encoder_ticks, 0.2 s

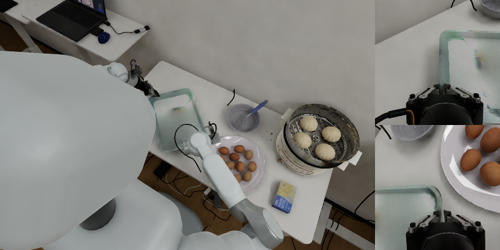R joints -25 65 -35 98 122 16 70, 464 17 52, 38 19 -91, -61 -69 -40, 10. L joints 0 -35 59 -58 -61 14 35, 611 367 53, 43 -42 -80, -65 -75 5, 10. Camera 31 -186 1071, 42 26 -87, 53 -85 0
1765,2788,1651,3160,3437,2233,2846,10,2053,1648,2723,1390,1359,2212,2441,10

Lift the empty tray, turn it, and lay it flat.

1802,2760,1660,3135,3483,2101,2808,0,2101,1755,2697,1209,1278,2249,2288,0
